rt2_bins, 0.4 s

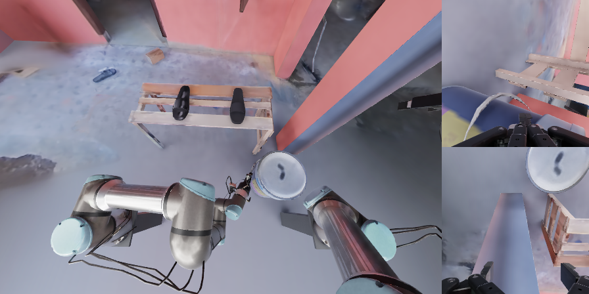R 374 -561 843, 48 1 -88, 1 100 2, 86. L 286 -188 255, 73 -45 -51, 55 -5 83, 0. Camera 104 4 1178, 38 1 -92, 1 -100 -1

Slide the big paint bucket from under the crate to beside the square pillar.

0 128 128 128 128 128 128 7 136 116 138 128 128 128 255
